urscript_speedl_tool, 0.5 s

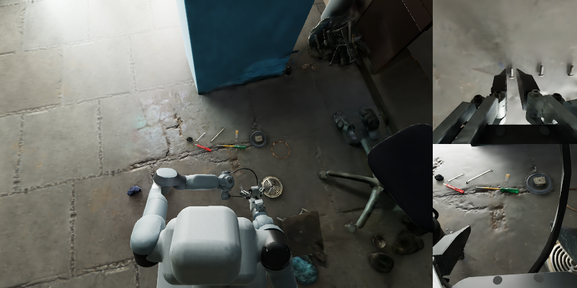R 192 1327 219, -11 59 80, 99 -2 15, 101. L 44 1540 207, -1 100 0, -100 -1 0, 13. Camera 1554, 0 94 33, 100 0 0

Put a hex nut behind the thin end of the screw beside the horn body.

speedl(in_tool([0.000, 0.000, 0.000, 0.00, 0.00, 0.00]), a=5) # right
rq_move(0) # right
speedl(in_tool([-0.062, 0.088, -0.029, 0.02, 0.00, 0.16]), a=5) # left
rq_move(220) # left
